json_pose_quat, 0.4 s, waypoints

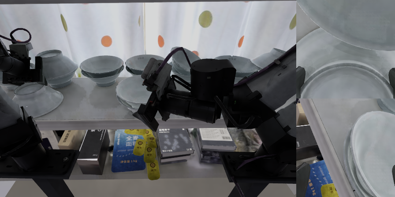R 113 16 141, 48 87 -13, 81 -39 43, 86. L 318 485 80, 74 7 -67, 9 -100 0, 87. Camera -241 -10 408, 81 3 -59, 3 -100 -1
{"right": {"position": [0.113, 0.016, 0.141], "rotation": [0.200, -0.548, -0.514, -0.629], "gripper": 0.086}, "left": {"position": [0.318, 0.485, 0.080], "rotation": [0.017, -0.913, -0.042, -0.406], "gripper": 0.087}}

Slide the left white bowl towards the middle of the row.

{"right": {"position": [0.102, 0.039, 0.141], "rotation": [0.144, -0.469, -0.577, -0.653], "gripper": 0.087}, "left": {"position": [0.297, 0.473, 0.072], "rotation": [0.087, -0.897, -0.214, -0.377]}}
